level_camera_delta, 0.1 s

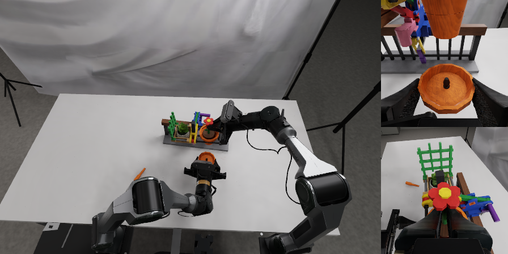R 76 653 460, -81 54 25, 28 -2 96, 9. L 66 814 393, 13 37 92, 99 -1 -14, 69. Camera 910, 0 82 57, 100 0 0

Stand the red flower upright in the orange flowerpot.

R500508501500501500491 L500500500500500500487
